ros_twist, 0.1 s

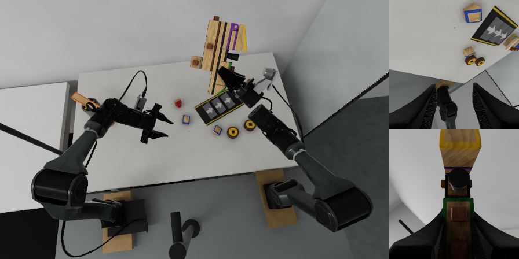R 321 -113 400, 67 68 30, 62 -29 -73, 31. L 262 83 171, -4 -69 -72, 78 -47 41, 48. Camera -46 -5 908, 37 -2 -93, -9 -100 -2

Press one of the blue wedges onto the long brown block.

right_twist: {linear: {x: 0.004, y: 0.006, z: 0.000}, angular: {x: 0.00, y: 0.00, z: 0.00}}
right_gripper: {position: 0.000}
left_twist: {linear: {x: 0.023, y: -0.013, z: -0.061}, angular: {x: 0.42, y: -0.25, z: -0.44}}
left_gripper: {position: 0.049}
